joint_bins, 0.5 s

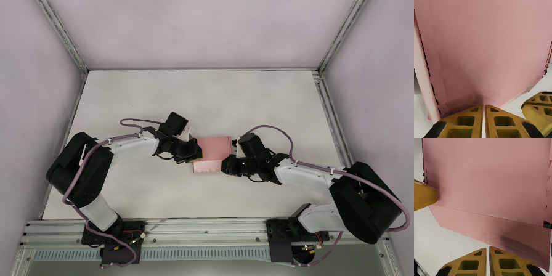R joints 37 79 29 -2 -20 44, 214 -68 48, 24 63 -74, 8 -77 -63, 0. L joints -35 99 53 -16 30 -46, 255 18 52, 3 -64 -77, 4 -77 64, 0. Camera -112 -3 852, 49 -1 -87, -1 -100 0

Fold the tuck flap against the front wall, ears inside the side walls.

177 142 121 162 216 151 0 128 128 128 128 128 128 0
